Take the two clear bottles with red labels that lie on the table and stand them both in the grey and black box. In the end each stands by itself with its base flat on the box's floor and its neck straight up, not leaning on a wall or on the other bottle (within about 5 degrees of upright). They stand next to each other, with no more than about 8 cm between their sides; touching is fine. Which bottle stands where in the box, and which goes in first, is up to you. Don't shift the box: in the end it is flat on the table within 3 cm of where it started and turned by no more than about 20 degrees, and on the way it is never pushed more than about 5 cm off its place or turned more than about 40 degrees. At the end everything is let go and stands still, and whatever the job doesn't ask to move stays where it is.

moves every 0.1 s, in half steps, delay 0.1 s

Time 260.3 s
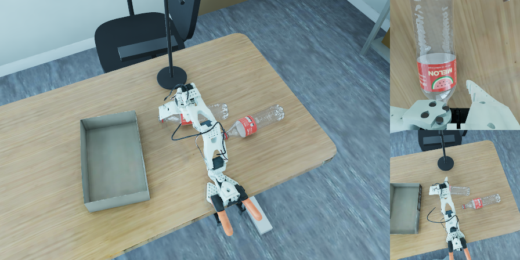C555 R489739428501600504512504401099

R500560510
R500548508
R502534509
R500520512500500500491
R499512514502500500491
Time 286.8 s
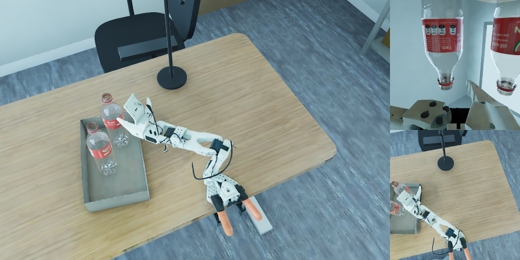C555 R440701404409501540460499409099

R498504498
R498506498
R498506498
R498506498
R498504498
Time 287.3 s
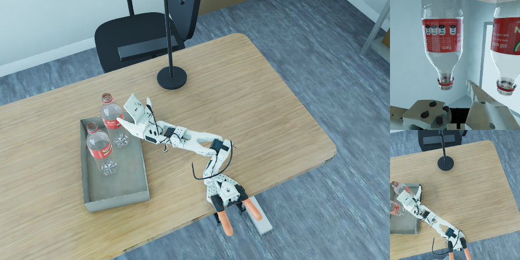C555 R440701404409501540460499409099

R498504498
R498506498
R498506498
R498504498
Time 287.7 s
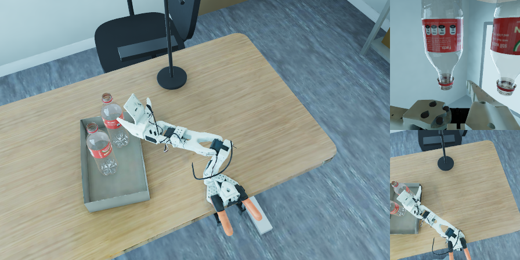C555 R440701404409501540460499409099

R498506498
R498504498
R498506498
R498504498
R498504498
R498504498
R498506498
R498504498
done
